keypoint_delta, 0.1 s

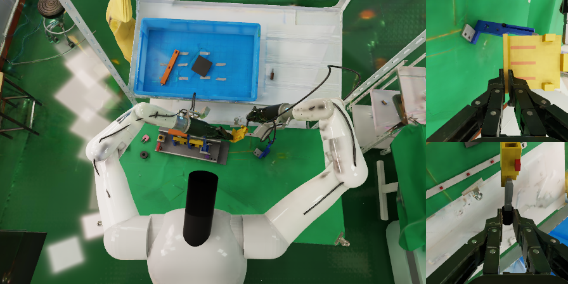R 176 1071 453, -44 86 27, -77 -52 38, 13. L 88 1110 371, 82 57 -4, 57 -82 6, 5. Camera 1347, 1 95 30, 100 -1 0

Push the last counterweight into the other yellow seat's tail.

R501500498489493506510507496 L501499500497504501502496501
